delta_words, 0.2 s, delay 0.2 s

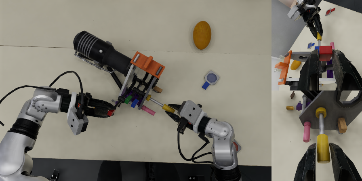R 105 734 128, -75 48 45, 51 -2 86, 16. L -68 649 110, 94 33 -12, -34 74 -59, 16. Camera 840, 0 97 25, 100 0 0

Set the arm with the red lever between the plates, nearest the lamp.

R right 0 tipaway 0 close 16 L right 11 down 21 away 22 tipleft 1 close 16
